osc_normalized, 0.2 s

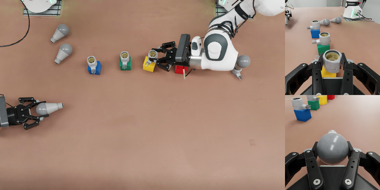R 599 -396 55, -31 90 -30, 95 32 -3, 59. L 356 74 100, -25 -91 -33, -96 26 2, 45. Camera 859 22 1042, -31 0 -95, 0 100 1

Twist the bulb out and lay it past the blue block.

[-0.002, -0.002, -0.005, 0.002, -0.005, 0.002, 0.58, 0.000, -0.001, -0.003, 0.004, -0.002, -0.002, 0.87]
